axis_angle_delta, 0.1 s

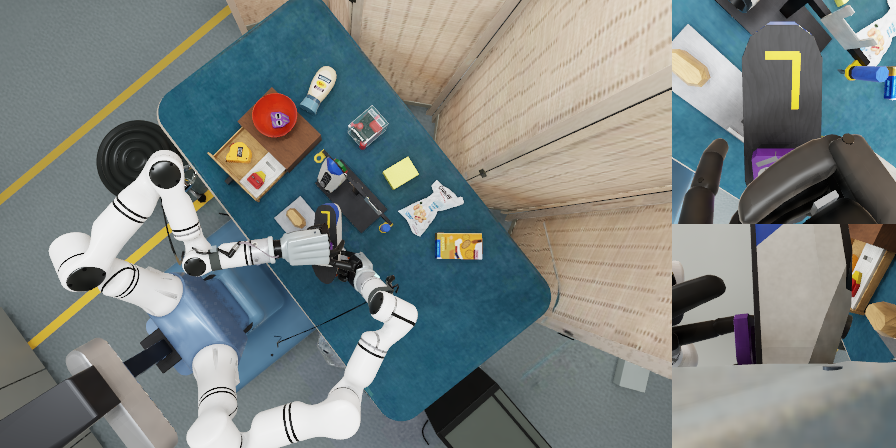R 389 -78 240, -28 95 -13, 28 -5 -96, 61, tips -32 65 139, -36 139 137, -30 80 72, -46 83 66, -64 89 60. L 405 -35 283, 24 -16 -96, 68 -68 28, 91, tips 36 49 139, 37 155 135, 32 81 71, 49 85 65, 65 90 57. Camera 438 -59 1235, 2 3 -100, 78 -63 -1

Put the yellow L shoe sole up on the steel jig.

right position: 0.0 0.0 0.0; rotation: -0.64 -0.72 0.27 0.1; gripper: 1.6; thumb: 0.0 0.0 0.0; index: 0.0 0.0 0.0; middle: 0.0 0.0 0.0
left position: 0.0 -0.1 -1.1; rotation: -0.27 0.95 -0.17 0.6; gripper: 9.6; thumb: 0.0 0.0 0.0; index: 0.0 0.0 0.0; middle: 0.0 0.0 0.0; ring: 0.0 0.0 0.0
